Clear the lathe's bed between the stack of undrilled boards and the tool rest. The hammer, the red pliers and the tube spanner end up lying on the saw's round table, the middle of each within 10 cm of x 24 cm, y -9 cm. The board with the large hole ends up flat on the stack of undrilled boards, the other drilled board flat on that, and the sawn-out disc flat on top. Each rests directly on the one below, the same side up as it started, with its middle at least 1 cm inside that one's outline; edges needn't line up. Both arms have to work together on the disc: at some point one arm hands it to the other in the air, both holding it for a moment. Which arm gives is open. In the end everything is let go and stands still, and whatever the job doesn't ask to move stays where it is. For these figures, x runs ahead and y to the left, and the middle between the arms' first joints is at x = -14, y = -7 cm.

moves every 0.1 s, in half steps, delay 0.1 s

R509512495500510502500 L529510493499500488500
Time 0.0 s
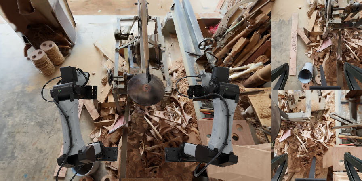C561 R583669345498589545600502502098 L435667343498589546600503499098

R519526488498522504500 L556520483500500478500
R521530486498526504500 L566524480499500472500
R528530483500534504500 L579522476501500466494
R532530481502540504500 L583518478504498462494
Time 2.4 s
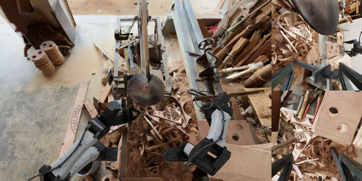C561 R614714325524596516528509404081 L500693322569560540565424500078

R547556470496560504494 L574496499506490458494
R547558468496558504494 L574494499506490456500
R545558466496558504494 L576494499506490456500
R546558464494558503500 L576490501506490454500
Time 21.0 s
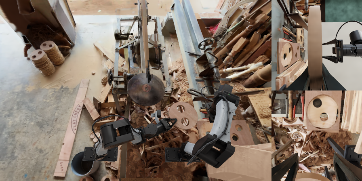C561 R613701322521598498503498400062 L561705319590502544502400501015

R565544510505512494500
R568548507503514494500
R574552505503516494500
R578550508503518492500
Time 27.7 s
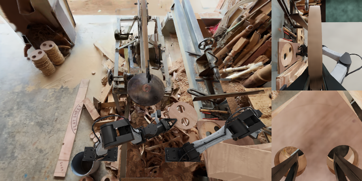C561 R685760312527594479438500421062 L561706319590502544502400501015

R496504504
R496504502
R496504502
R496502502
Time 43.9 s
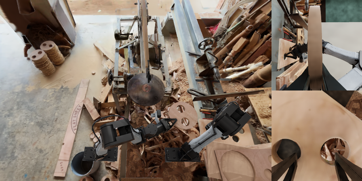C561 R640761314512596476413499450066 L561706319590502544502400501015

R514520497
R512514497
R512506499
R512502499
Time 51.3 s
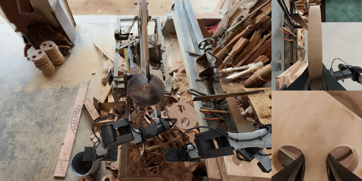C561 R638700267509596473416493446038 L561705319590502544502400501015

R520520464511482489490
R522522476513482487490
R529524493513484485490
R530526503513486485490
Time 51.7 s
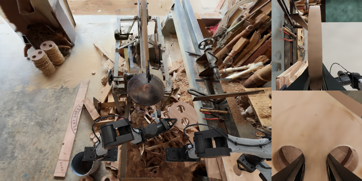C561 R636703257508596473417491444038 L561705319590502544502400501015

R525526510511488487490
R521528512513490487490
R517528512513492489490
R513528509513492491490
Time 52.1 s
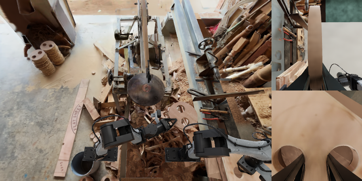C561 R638705255512596474418495442038 L561705319590502544502400501015

R513528509511492493490
R511528511511492495490
R509522513510492497490
R505518513510492497490
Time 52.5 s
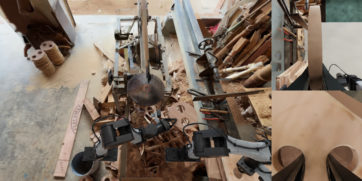C561 R639707255514596474419497442038 L561705319590502544502400501015

R503518512510494499490
R505518515510494499490
R503516514510494499490
R503516514510494499490
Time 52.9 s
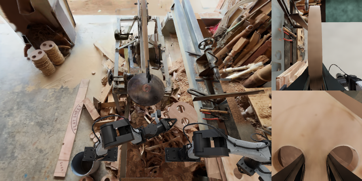C561 R640708255515595474419497442038 L561705319590502544502400501015

R503514514510494499490
R501512514510494501490
R499508514510494501490
R499506514508494501490
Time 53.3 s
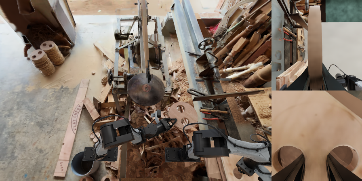C561 R640709255516596475419498442038 L561705319590502544502400501015

R499504512506496503490
R499504512506496503490
R499504510506498501490
R497504510506498501490
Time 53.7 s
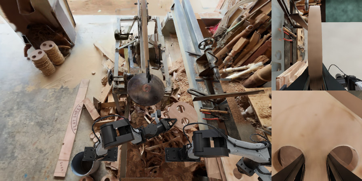C561 R640709255516596476419499441038 L561705319590502544502400501015

R497504510506498501490
R499504510
R499504508
R499504506
R499504506
R499504506
R499504506
R499504506
R499504506
R499504506
R499504506
R500504504
R500504504
R500504504502500500525
R500504504502500500525
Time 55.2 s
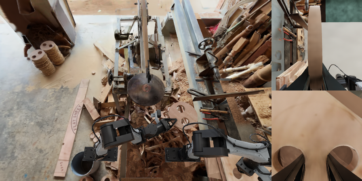C561 R640709255516596477420499440038 L561705319590502544502400501015

R500502502502500500523
R500494484490504501500
R498492478486504503500
R498492478486504503500
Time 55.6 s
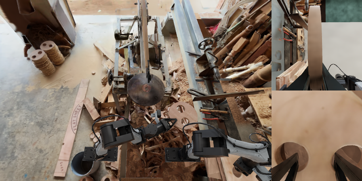C561 R640710259517597485421505438062 L561705319590502544502400501015

R498464482486504503500
R495438487486504501500
R495422510486498501500
R489422531486492501500
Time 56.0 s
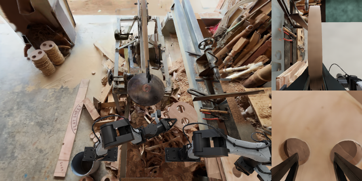C561 R640706260517597485421504439062 L561705319590502544502400501015

R479440546488486503500
R475454550487486505500
R477462546486488503500
R483462547486488499500
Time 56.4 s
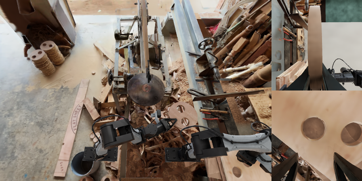C561 R639699271517598487428503430062 L561705319590502544502400501015

R486464545486488497500
R486464543486488495500
R484468543486488495500
R484470543486488495500
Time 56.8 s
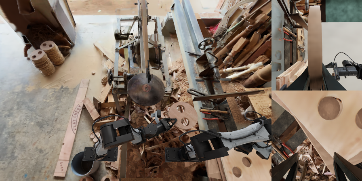C561 R636696284517598489437503423062 L561705319590502544502400501015

R482472540486488495500
R480474540489488493500
R478480538489488493500
R476482538489486493500
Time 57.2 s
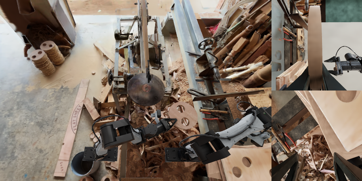C561 R631694295517598492446502416062 L561705319590502544502400501015

R474482536489486493500
R475482534489486491500
R473484534489488491500
R473486532489488489500
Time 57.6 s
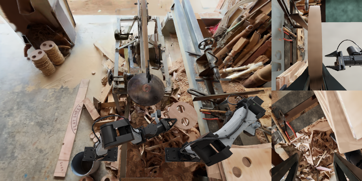C561 R624693305517598494456502410062 L561705319590502544502400501015

R471484529491486489500
R469484527491486489500
R467484525491486489500
R465484525493486489500
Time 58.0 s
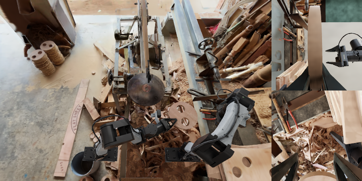C561 R616693313516599495466501406062 L561705319590502544502400501015

R464484523493486487500
R464486521493486487500
R462486516495486487500
R462486514495486487500
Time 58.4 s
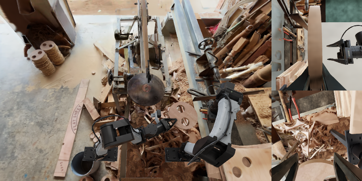C561 R606693320516599497477500403062 L561705319590502544502400501015

R461486512495486487500
R459486510497486488500
R459486506497486488500
R459486504497484488500
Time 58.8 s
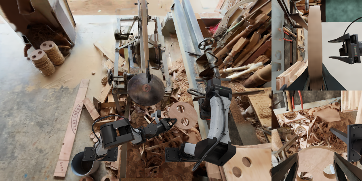C561 R596693324516599498489500401062 L561705319590502544502400501015

R458488500499484488500
R458488498499484488500
R456488494501484488500
R457490490499486488500
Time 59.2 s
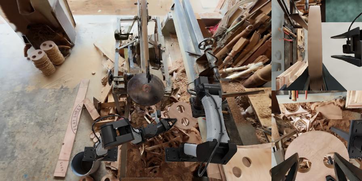C561 R585693327516599500501500400062 L561705319590502544502400501015

R463492488501486488500
R471494487499490490500
R481494488499492490500
R495494487499496490500
